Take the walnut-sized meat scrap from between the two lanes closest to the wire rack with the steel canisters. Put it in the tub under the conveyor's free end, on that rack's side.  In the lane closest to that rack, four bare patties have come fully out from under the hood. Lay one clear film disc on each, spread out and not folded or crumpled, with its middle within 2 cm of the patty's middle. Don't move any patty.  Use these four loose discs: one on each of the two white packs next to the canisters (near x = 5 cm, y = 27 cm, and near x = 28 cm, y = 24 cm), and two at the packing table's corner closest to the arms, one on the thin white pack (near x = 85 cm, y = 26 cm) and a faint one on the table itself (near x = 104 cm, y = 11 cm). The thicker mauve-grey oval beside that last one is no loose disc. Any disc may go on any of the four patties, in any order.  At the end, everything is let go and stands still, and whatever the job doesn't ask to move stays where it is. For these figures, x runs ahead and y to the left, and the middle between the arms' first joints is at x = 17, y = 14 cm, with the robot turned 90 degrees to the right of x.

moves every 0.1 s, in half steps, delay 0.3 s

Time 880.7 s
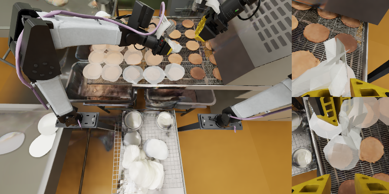C569 R551575347451586509526504596023 L532595351589546503517474405008

R493492512498508504500 L495474488520502497493
R495492512498506504500 L495472488516502497493
R493492512 L495472486514500497493
R495492512 L495472486512500497493
R495494510 L497474488510500497493
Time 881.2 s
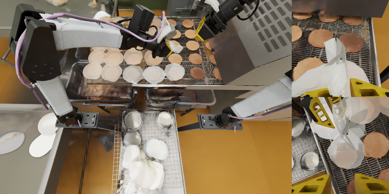C569 R552575348450586508535512593023 L532596350589546505511491401008

R498496506 L496486494506500498493
hold
L498508500
L500506500
hold
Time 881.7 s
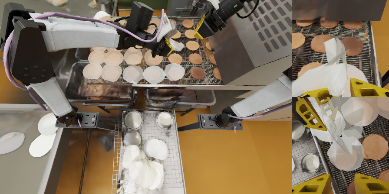C569 R551574349449586509537513592023 L532592349590544508510497401008

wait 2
R494512508498496500500
R489522513494492500500
R483536521490486499500
R476542525488482499500
R474544526488480501500
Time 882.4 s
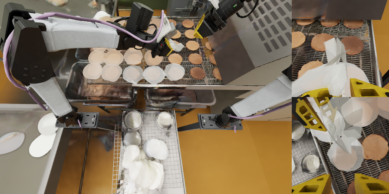C569 R551575350449586508537514592023 L532592349589544508511497401008

R472542526490478501500
R473536520492478502500
R473532518494478504500
R479518509498484504500
R484508501502488504500
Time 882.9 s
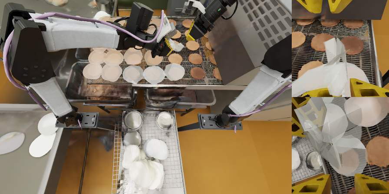C569 R547585357450586493530525592023 L532592349589544508511497401008

R488498495504490502500
R490496493504492502500
R490496495504492502500
R490498493502492500500
R492498494502494500500
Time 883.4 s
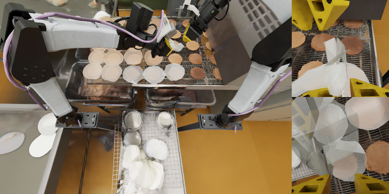C569 R546588359449586489526527593023 L532592349589544508511497401008

R494498498
R494500498
R496500498
hold
hold
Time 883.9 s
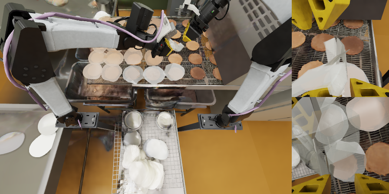C569 R545587358449585489524526594023 L532592349589544508511497401008

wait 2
R496502498
R490506493
R489512491
R487518489
R493522490
R495520490
